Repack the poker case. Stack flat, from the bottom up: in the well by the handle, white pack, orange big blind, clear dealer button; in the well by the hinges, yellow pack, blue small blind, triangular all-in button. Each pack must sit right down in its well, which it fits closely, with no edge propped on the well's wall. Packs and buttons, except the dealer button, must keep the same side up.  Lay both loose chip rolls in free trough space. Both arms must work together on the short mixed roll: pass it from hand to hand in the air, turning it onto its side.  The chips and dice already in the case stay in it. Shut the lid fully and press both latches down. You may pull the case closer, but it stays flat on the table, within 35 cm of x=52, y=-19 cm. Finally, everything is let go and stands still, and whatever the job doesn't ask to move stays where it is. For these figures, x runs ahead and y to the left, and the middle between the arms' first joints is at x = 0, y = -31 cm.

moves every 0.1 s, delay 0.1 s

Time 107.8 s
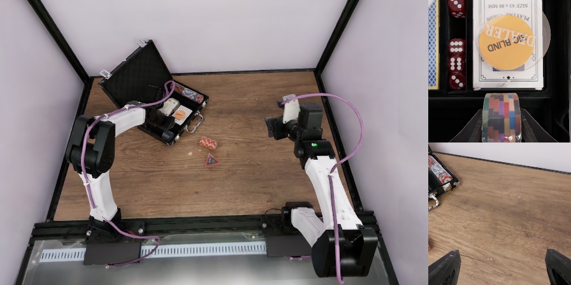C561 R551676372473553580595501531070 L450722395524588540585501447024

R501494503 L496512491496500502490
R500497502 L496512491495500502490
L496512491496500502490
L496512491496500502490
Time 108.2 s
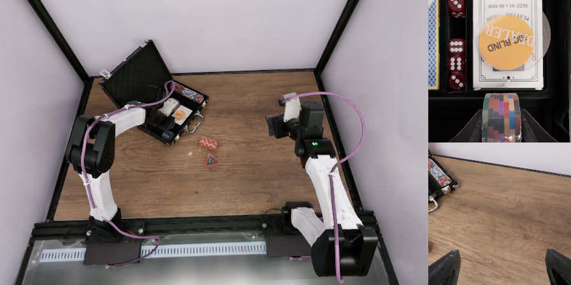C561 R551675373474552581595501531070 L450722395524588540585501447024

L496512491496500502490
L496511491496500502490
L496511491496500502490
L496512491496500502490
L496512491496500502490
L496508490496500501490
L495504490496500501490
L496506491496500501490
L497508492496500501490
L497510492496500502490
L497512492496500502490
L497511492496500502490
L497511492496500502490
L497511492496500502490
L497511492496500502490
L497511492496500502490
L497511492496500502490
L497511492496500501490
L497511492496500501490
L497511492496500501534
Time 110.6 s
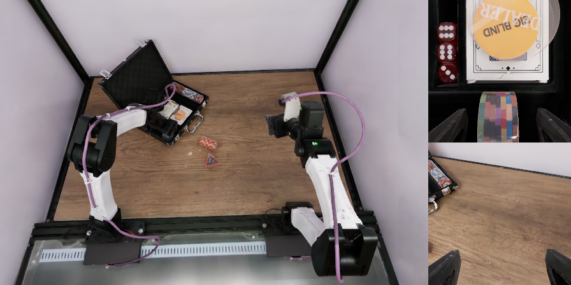C561 R551674373474552581595501531070 L449726394523590537585500447056

L500496499
L501487501501501500500
L501477503502501499500
L502463504
L502450505
L510440500503500499500
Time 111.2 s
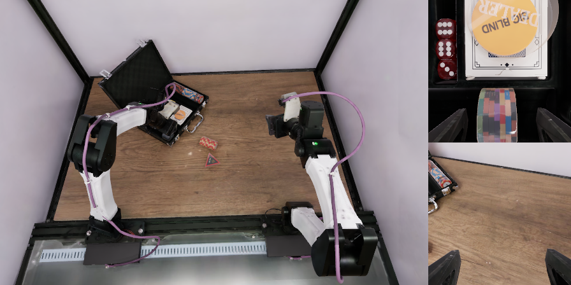C561 R551674373474552581595501531070 L449725393523591535585499447056

L518435494503500499500
L533446481500496500500
L546459470497492501500
L561474458495488502500
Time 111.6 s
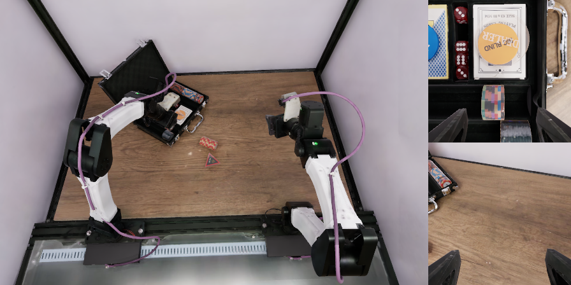C561 R551674373474552581595501531070 L453711392522591535585500447056

L565483453495484503500
L562486459497483502500
L559489468499482501500
L547500477499485500500
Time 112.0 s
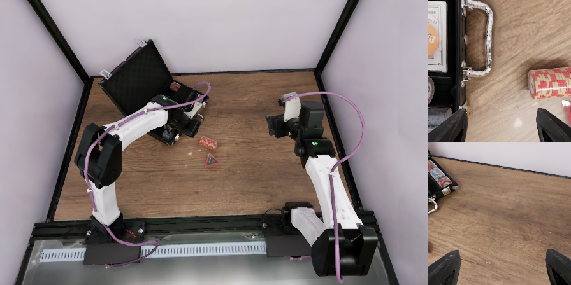C561 R551674373474552581595501531070 L478706377517593531588500453056

L537511482498487501500
L524514486498491502500
L519508492499493501500
L513500498501495500500
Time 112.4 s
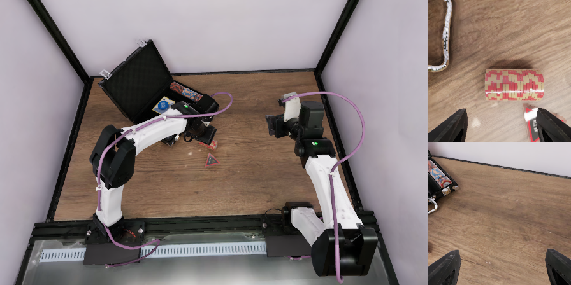C561 R551674373474552581595501531070 L487711371513595529591500459056

L509495501502496499500
L507494502503497499500
L506494502502498500500
L506494502
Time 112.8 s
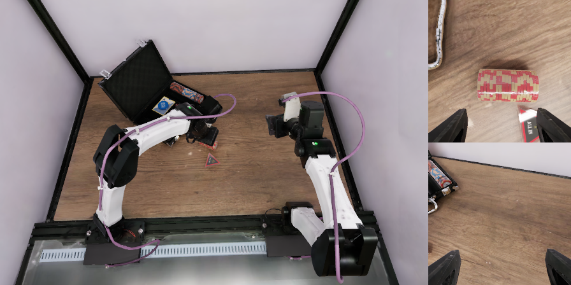C561 R551674373474552581595501531070 L488712371512595529592500461056

L506494502
L505496501
L503499499
hold
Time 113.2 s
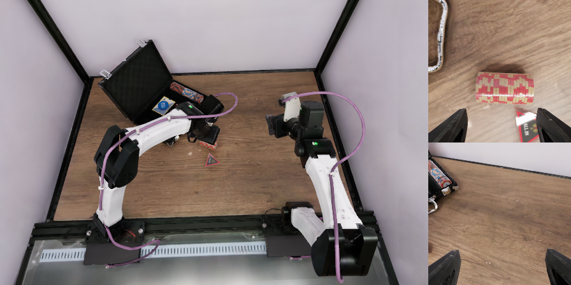C561 R551674373474552581595501531070 L490710372513594531592500462056

hold
hold
hold
hold
L504505504501502498533
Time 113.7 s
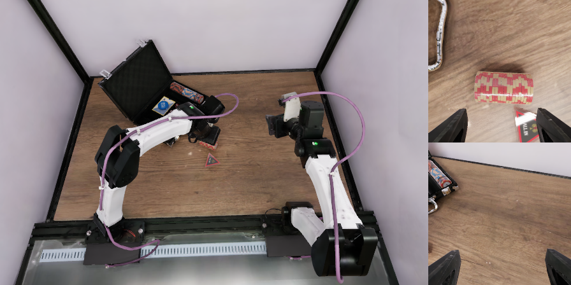C561 R551674373474552581595501531070 L490710371512594531593501462056

L507509506502504497533
L508517507502505497521
L508524507502506498500
L504530504500505499500
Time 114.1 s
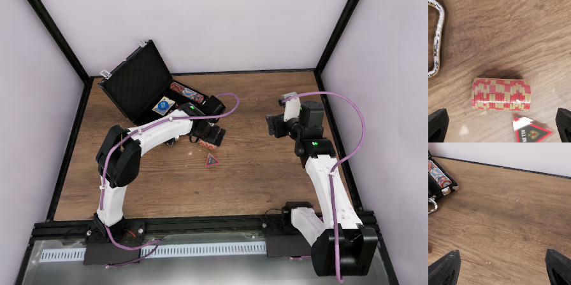C561 R551674373474552581595501531070 L492712373514593533592500461088

L502533502500504500500
L500531500499503500500
L499527499499503499500
L499522499499503499500
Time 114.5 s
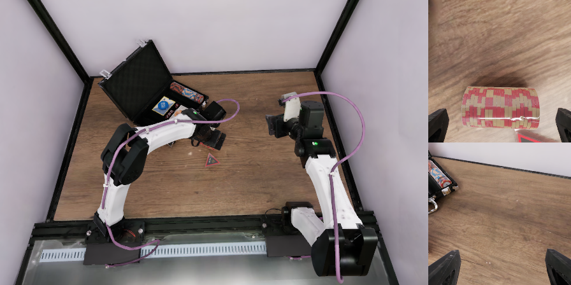C561 R551674373474552581595501531070 L492720373513594532592501460088

L498519498499503499500
L499514499
L499511499
L499508499
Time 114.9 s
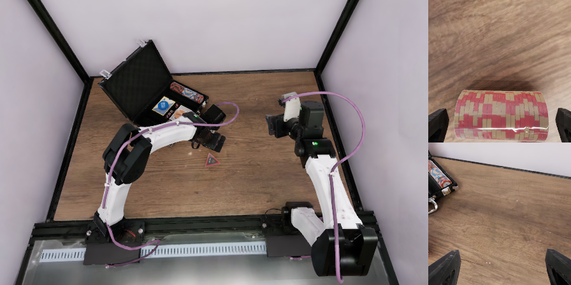C561 R551674373474552581595501531070 L492724373513594532591501459088

L499507498
L498507498
L498506498
L499504499
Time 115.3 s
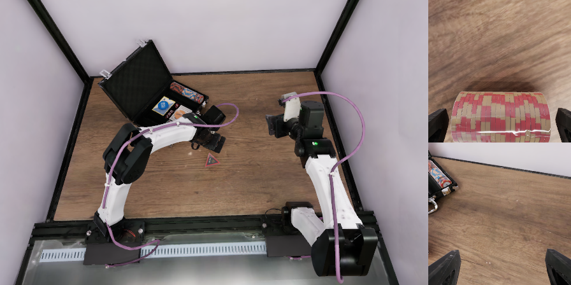C561 R551674373474552581595501531070 L492725373513594531591501458088

hold
hold
hold
hold
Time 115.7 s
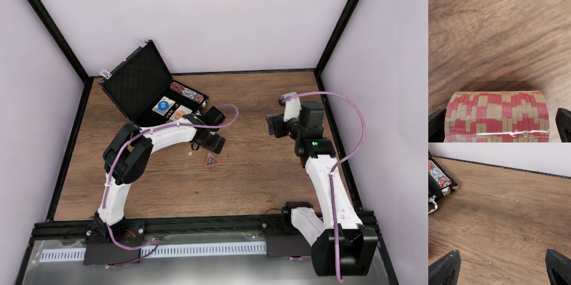C561 R551674373474552581595501531070 L492726373515594531590500457088

hold
hold
L499500500500499501468
L499500500500499501468
L499500500500499501480
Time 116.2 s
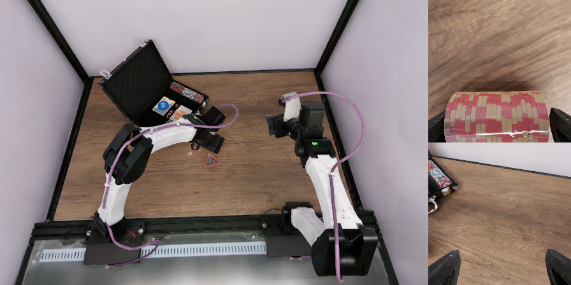C561 R551674373474552581595501531070 L492726373514594531590500457068

L500500499499500500490
L500500499499500500490
L500500499500500500490
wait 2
L501491501
L503483503501500499490
L503470503
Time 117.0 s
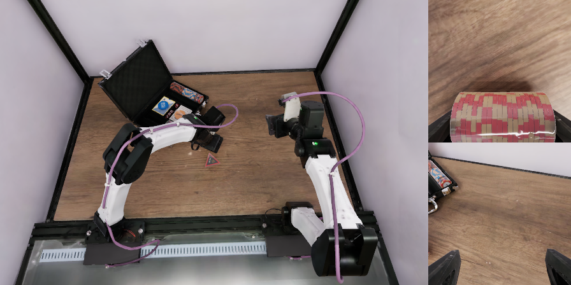C561 R551674373474552581595501531070 L492726372514594530590500457068

L505457504502500498490
L501445509503499497490
L495438513504499496490
L478440519504501496490
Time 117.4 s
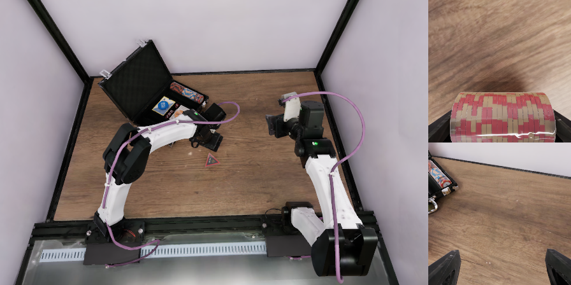C561 R551674373474552581595501531070 L491720372511596527590501457068

L463442525504503496490
L449447534506506495490
L444453540508509494490
L438462542508513494490
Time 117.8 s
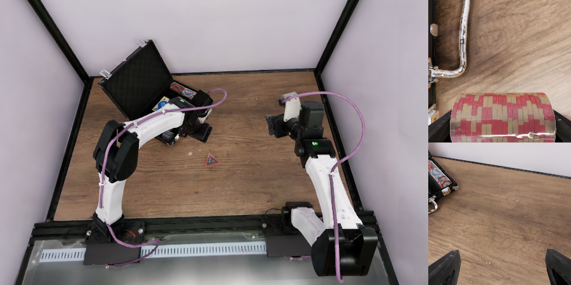C561 R551674373474552581595501531070 L475713380511596525591501458068

L435471541508515495490
L437474544508515495490
L439473546510514495490
L448479547512512494490
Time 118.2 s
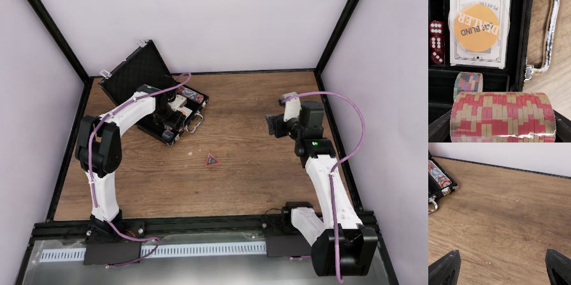C561 R551674373474552581595501531070 L450712391513596524588499453068

L455487549514510494490
L468503543512508495490
L476517539511507496490
L490520528509506496490
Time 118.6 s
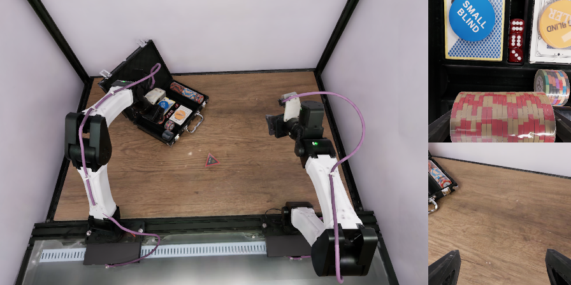C561 R551674373474552581595501531070 L433715399515595527587500452068

L500519519508506496490
L506512512506505496490
L506512506503504497490
L505509502501503497490
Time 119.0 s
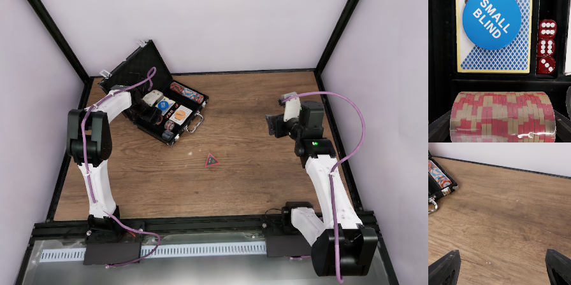C561 R551674373474552581595501531070 L431722404518593531586501449068

L504505499501502498490
L503501498
L503499497
L502498497
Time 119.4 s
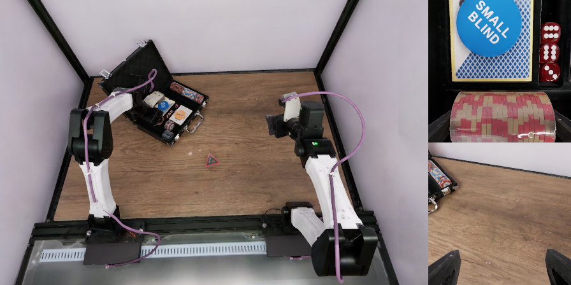C561 R551674373474552581595501531070 L431724405519593532585501448068

L502498497
L502497497
L502497497
L501497497
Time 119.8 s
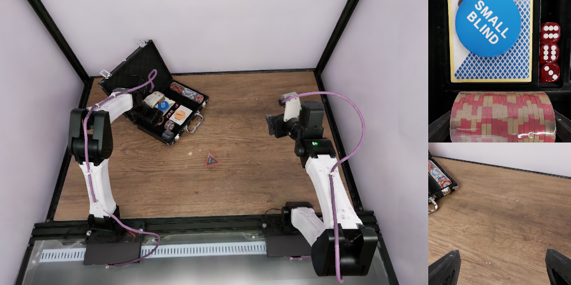C561 R551674373474552581595501531070 L432724404519593532585500447068

L501497498
L501497498
L500497498
L500497498
L500497498
L501497498
L501497498
L500497498
L499498499
L499498499
L500498499
